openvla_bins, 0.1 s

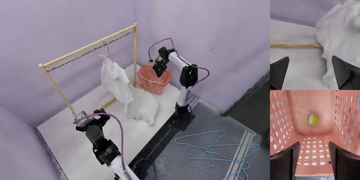R 220 -143 1173, -32 45 83, 52 -65 55, 58. L -218 138 723, -43 -63 65, 76 -64 -12, 88. Camera 990, 0 -64 -77

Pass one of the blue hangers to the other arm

127 128 118 131 127 124 169 128 128 128 128 128 128 255
